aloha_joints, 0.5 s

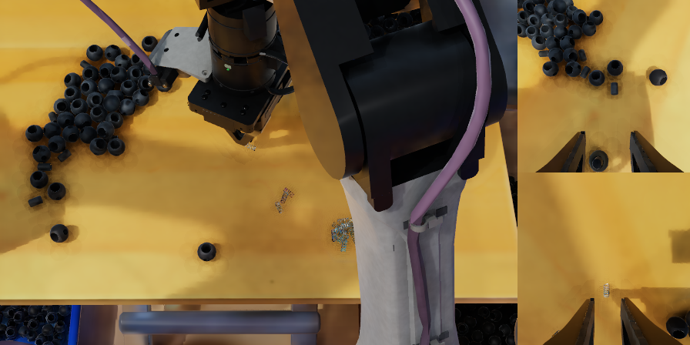R joints 22 112 74 -52 0 -42, 319 -59 34, -1 -1 -100, 90 -44 -1, 17. L joints 33 87 37 -43 44 100, 230 200 58, 34 -61 -72, -90 -44 -5, 30. Camera -150 -74 755, 50 0 -87, 0 -100 0
[0.571, 1.522, 0.644, -0.753, 0.772, 1.738, 0.33, 0.390, 1.962, 1.286, -0.911, 0.004, -0.728, 0.19]

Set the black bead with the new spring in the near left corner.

[0.154, 1.499, 0.820, -0.949, 0.401, 1.887, 0.33, 0.396, 2.011, 1.272, -0.848, 0.002, -0.719, 0.19]
